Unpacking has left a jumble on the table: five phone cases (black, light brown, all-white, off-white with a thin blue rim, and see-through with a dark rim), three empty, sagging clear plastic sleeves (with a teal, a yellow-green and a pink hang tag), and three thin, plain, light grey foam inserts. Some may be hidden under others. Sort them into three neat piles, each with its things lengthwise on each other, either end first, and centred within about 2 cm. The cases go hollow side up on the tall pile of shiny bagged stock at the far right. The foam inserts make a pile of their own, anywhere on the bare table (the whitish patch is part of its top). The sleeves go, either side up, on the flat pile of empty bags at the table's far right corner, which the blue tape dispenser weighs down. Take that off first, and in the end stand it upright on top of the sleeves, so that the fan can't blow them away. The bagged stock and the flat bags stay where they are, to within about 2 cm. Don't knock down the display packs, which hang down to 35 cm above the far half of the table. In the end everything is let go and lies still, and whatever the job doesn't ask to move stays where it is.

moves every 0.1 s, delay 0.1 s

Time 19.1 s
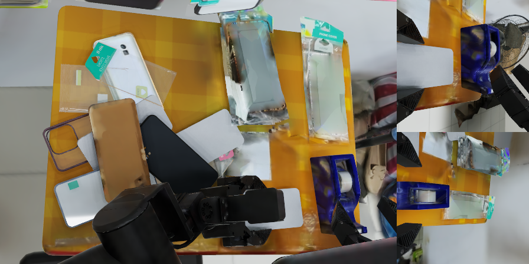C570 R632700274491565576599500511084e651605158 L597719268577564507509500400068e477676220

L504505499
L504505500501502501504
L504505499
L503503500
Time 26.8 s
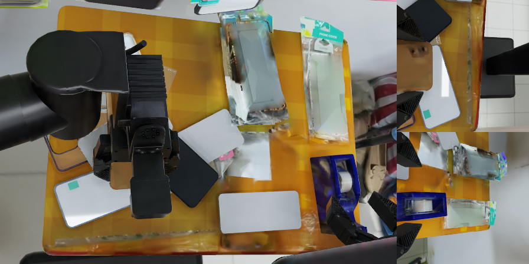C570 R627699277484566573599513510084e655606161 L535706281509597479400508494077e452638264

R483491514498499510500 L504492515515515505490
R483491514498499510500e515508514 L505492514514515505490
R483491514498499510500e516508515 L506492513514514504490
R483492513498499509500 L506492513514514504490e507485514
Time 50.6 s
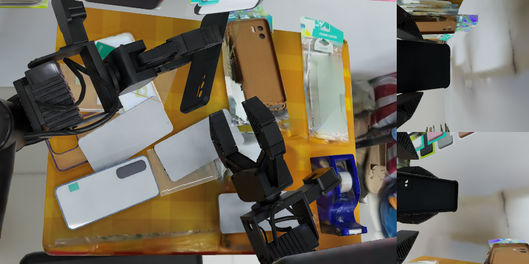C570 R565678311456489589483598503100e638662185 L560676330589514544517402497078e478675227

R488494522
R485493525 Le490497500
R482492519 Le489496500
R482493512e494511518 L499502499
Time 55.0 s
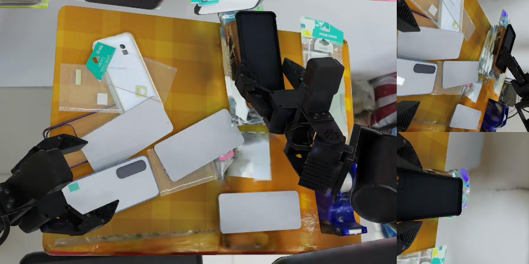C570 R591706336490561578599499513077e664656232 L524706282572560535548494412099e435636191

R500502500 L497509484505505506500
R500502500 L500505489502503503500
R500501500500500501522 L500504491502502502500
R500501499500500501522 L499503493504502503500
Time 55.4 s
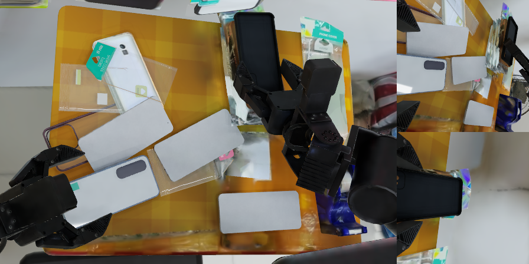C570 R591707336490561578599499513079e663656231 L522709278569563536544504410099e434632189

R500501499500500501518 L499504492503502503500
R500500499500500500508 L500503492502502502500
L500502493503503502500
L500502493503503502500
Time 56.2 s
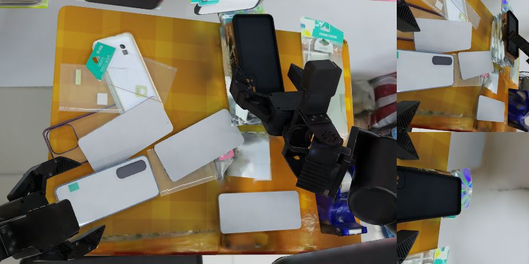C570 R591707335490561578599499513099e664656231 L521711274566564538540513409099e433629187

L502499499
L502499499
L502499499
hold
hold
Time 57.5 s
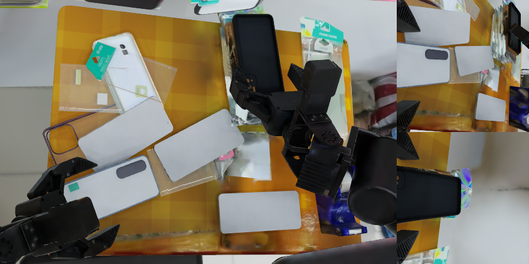C570 R591707335490561578599499513099e664656231 L528715275567565537539512409097e435636192

L515510512
L508518509
L505515505
L503507503
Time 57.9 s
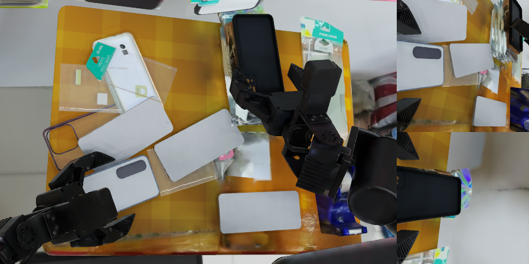C570 R591707335490561578599499513099e664656231 L534721278568564537539512409093e439645194

L501502502500500500473
L501500500500500500473
L500500500500500500477
L500500500500500500490
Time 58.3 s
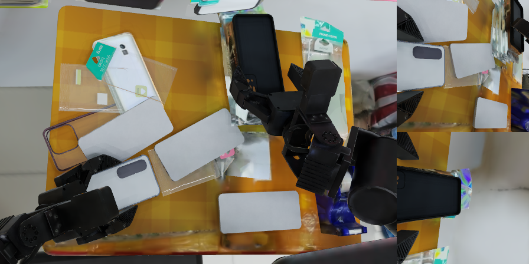C570 R591707335490561578599499513099e664656231 L535722279568564537539512409075e440646194

L500491500500500500492
L500481500500500500492
L499470501500500500492
L499465501
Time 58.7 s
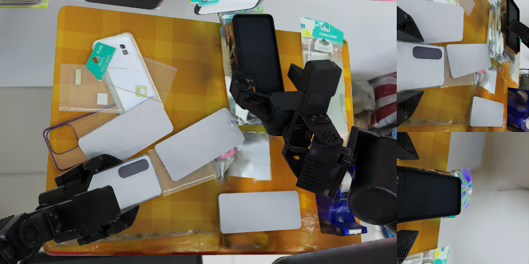C570 R591707335490561578599499513099e664656231 L535717278568564537539511409075e439644194

L499477501
L500492500e500498497
Le502502496
hold
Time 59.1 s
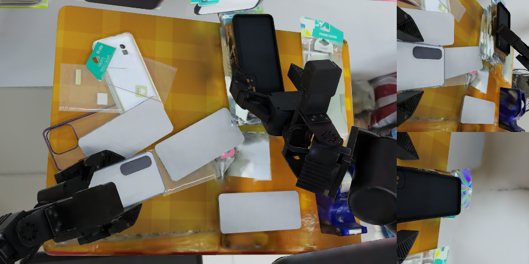C570 R591707335490561578599499513099e664656231 L534710278568564537539511408075e436641195

hold
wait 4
R500492500 L501497504498497496490
R500484499 L503495508496495493490
R500472495500500502500 L504494511493493490490
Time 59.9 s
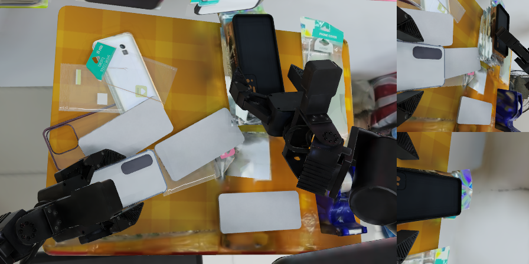C570 R591706335490562578599500513099e664655231 L535709279569562537541508409075e437642194

R500466490500500504500 L504493513492491489490
R501473491 L502494513495493492490
R498486491499501508500 L503493513494493490490
R493494490497502514500 L505492515492491487490
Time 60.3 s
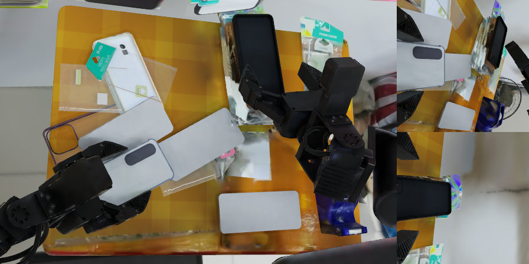C570 R590695332487561578599505513099e668652230 L537707283573557538550493414075e442647192

R492497489496502515500 L505491518491489486490
R492497488496502515500 L505490518491489486490
R493496489496502516500 L505490518491489486490
R492498489496502516500e499502478 L505491518491489486490
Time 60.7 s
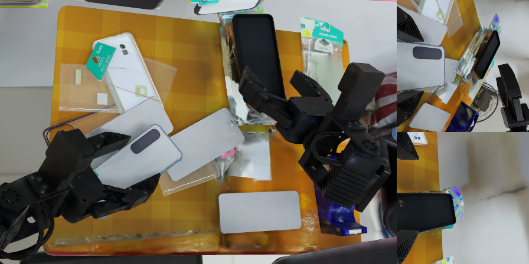C570 R586692328475560576596528509099e669651225 L540703288578547541558470424075e448654190

R493498489496502515500e497503478 L505491518491489486490
R492497488496503516500 L504490519491489486490
R492496489496503516500 L504490518491489486490
R491498489496502516500 L504490518491489486490
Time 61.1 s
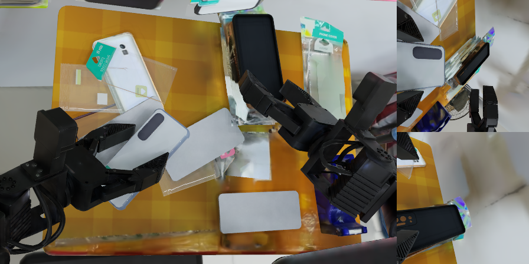C570 R582690324463557574587549505099e669651217 L542700294580538546560449439075e457660189

R492497490496502515500 L505491518491489486490
R493497489496503515500 L505491518491489486490
R492496489496503516500 L505490517491489486490
R491497488496502516500 L505490517491489486490
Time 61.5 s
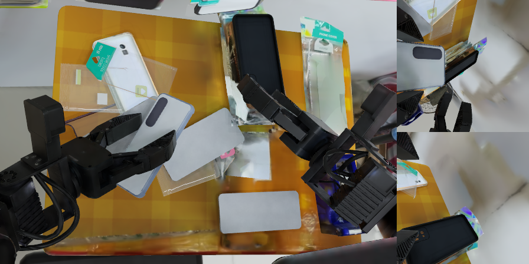C570 R578688320453550573574568500099e668651210 L545696300579530553556430456075e466666188

R492497489496502516500 L505491517490490486490
R492497490496503516500 L505491517490490485490
R493498490496503515500 L504490518491489486490
R493498490496503515500 L505491517491489486490
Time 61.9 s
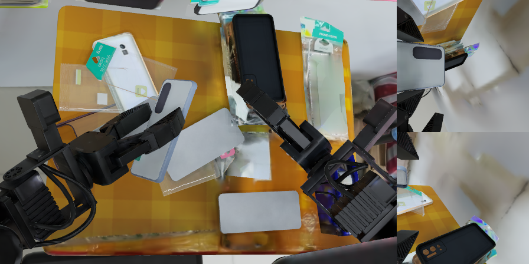C570 R574685316444541572556583495099e666651204 L547692307576523561546415475075e477670188

R493498490496502516500 L506491516491489485490e514504501
R493498489496502516500 L506491516490489485490e508502501
R494499490496503515500e488503481 L508494513490491486490
R492498490496503515500e487504482 L508492514490491486490
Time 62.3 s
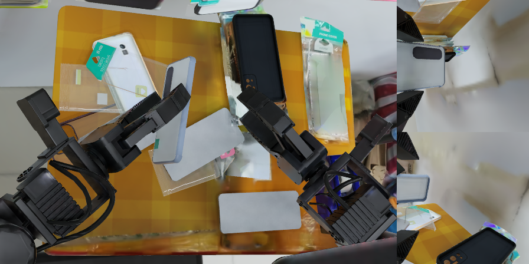C570 R570683312438531572535593491099e663652198 L549689313570517570530405494075e484672188

R493498491496502514500 L507492514491491487490e512502501
R494499491496502512500 L507492512493492488490e502501502
R495500492497502510500 L507496507494495491490
R497502495498501506500 L506499503496498495490
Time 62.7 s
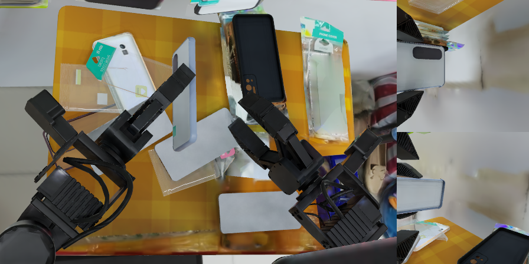C570 R567681309435521573516598486099e659653193 L551686318563514576513401508075e488673188

R498502497498501504500 L504498504497498496490
R497500497499501505500 L503498505497497495490e487500504
R497500495499501506500 L504496505497496495490e483499504
R497501495498500505500 L506498502497498496490
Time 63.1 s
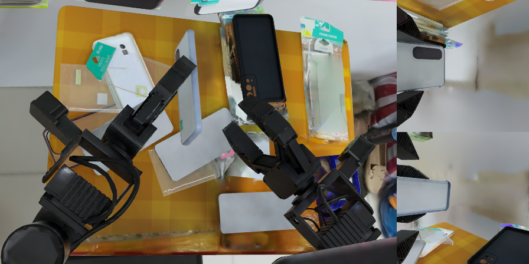C570 R565680308434517573508598485099e657653191 L551685321560514579506401513075e489673188

R497501495498500505500 L506496503497498495490
R497500496498501505500 L503497505497497495490e494501505
R499502497499501503500 L503499503498499497490e490500505
R500502499 L504500499
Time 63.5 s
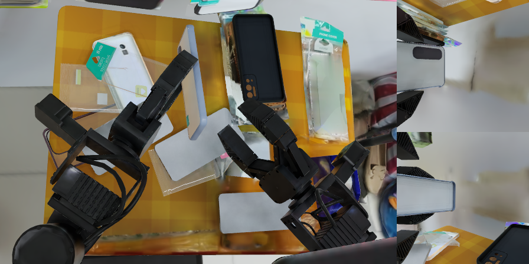C570 R564680306434514573502599483099e656654190 L552684322558514581499402517075e487673189

R500502500 L502500499
R500501499
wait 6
R495501506
R489502512
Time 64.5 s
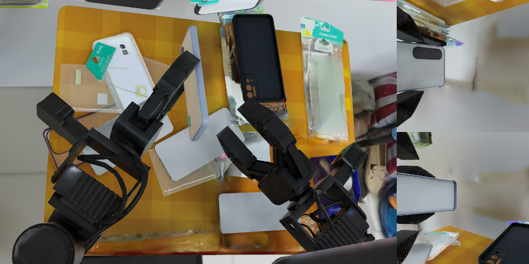C570 R564681306434514574501598483099e655654190 L553684322559514580499402518075e485673190

R482502517
R478501519 Le486499504
R478500513 Le483498505
R479498507
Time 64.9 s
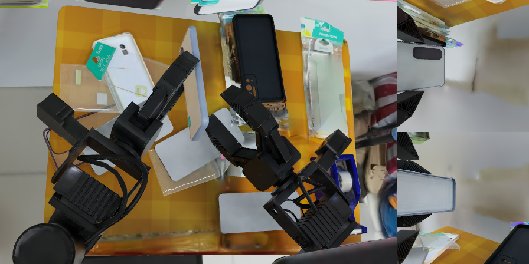C570 R557682312434514574501598483099e650661194 L553684322559514580499402518075e483673191

R486499502 L500498501
R492499501
R497501501499500500467
R499500501499500500467 Le487498504
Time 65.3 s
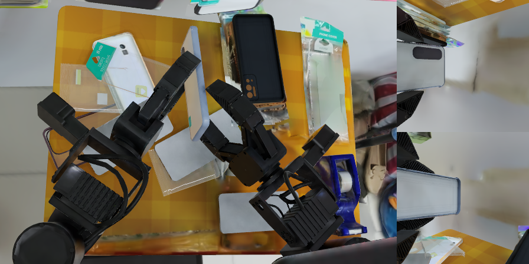C570 R553682313434514574501598483097e646664195 L553684322559514580499402518075e481673191

R500499501500500500471 Le487498504
R500499501500500500486 L502500499
R500500501500500500492 L502499499500500500523
R500500501500500500492 L502499499500500500523
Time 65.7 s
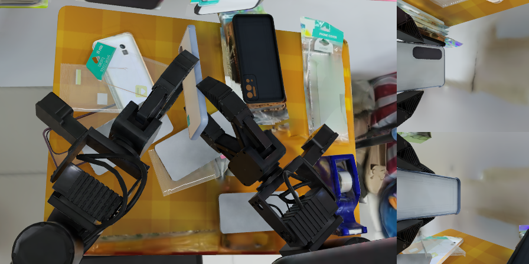C570 R552682313434514574501598482075e646664196 L552684322558514580499402518076e479672192

R514501502500500498492 L492500496500500500519
R527501504501499497490 L480502495499499500508
R527503506503499492490 L470502489501500503500
R520504507504498487490 L467500484502502505500
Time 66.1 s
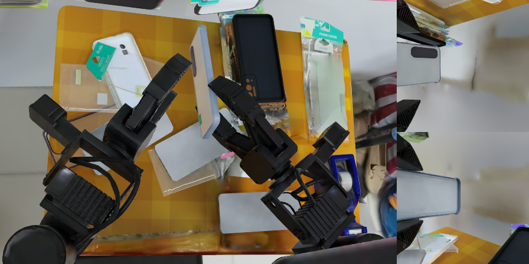C570 R559682314434516573504598483075e651662197 L549683320559513580499401517097e475671191

R513502506503498488490 L469502484501502506500
R512502509504498487490 L475504489504505510500
R512503510505497484490 L479505493507507514500
R513503511506496482490 L476506496508508516500
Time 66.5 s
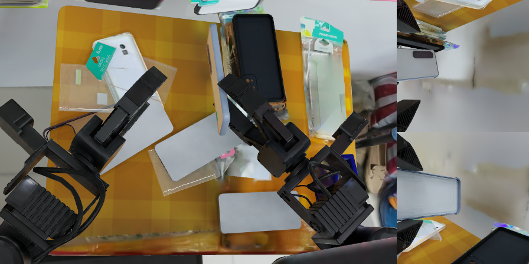C570 R564685316436526572524596487075e656659200 L539683315563515577510401511097e464664188

R513502511506496482490 L477505496508508516500
R512503511506497482490e508497514 L477506496508508516500
R512502512506497482490e507498514 L478505496507508516500
R512502512506496483490 L477505496507508516500
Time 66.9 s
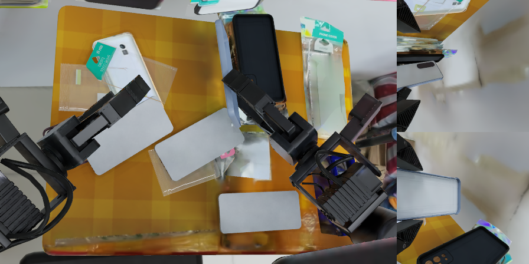C570 R570688320441538571549587494075e661657206 L532684313568520571531405497097e452657191

R513502512506496482490 L477504496508508516500
R514504512505497482490 L477505496508508516500
R512502511506497482490 L478504496508509516500
R511503510506496482490 L478504496508509516500
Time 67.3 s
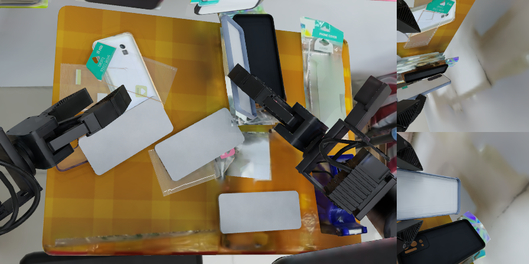C570 R576691324449548571570571502075e665655213 L524686311572527564549415481097e442649194

R510503510505496483490 L478504496508508516500
R512504511505496482490 L478504495508508515500
R512504511505496482490 L479503495508509515500
R512504511505497482490 L479503495508508516500
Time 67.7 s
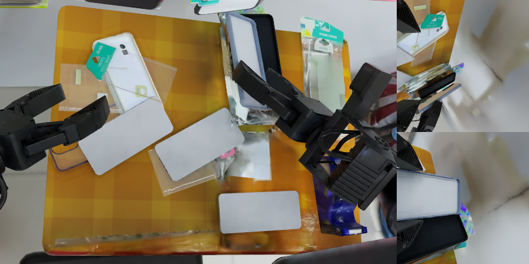C570 R581693328459556572586550510075e668653220 L516687309573534559562430464097e436640196

R512504511506497482490 L480503495508508516500
R511504511505496482490 L481502494508509515500
R512505511505496482490 L480502495508509515500
R512503512506496482490e497501514 L481502495508509515500
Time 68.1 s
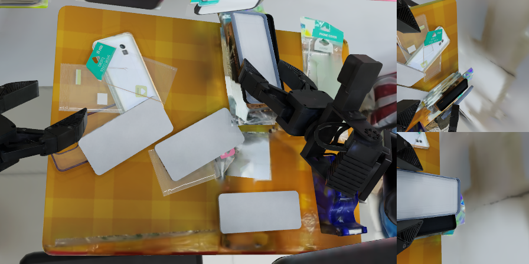C570 R586695332471561574595525516075e668652226 L508689307572544554570450448097e431632197

R512505510505497482490e496503513 L482502495508509514500
R508514508503498487490 L483502495507508513500
R504521506502498492490 L485502496507507512500
R502522502501498495490 L489500497506505509500
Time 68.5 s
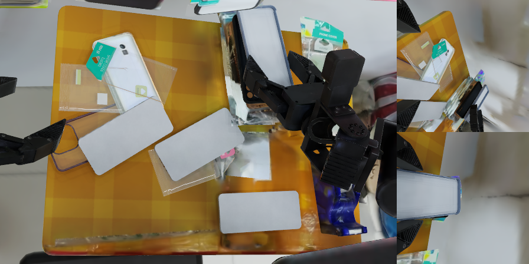C570 R591699336482561577598503521075e667652231 L500690305568552551571471436097e430628195

R500513500 L489500497505505509500
R499505500 L488500497506506510500
R499502500 L489500497505506509500
L495499498503503504500
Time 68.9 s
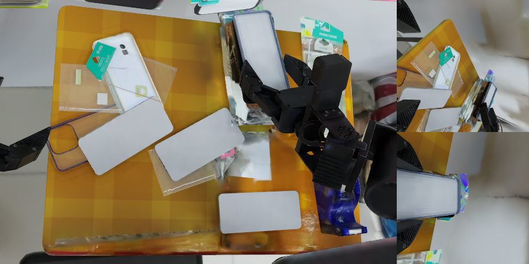C570 R592704336483562577598499522075e666653231 L495691303565558550568486428097e430626194

R499501500500500501523 L496498500503503503500
R499501500500500501523 L496499499503503504500
R499501499500500500518 L494499500503503505500
R499501499500500500508 L496499499503503504500
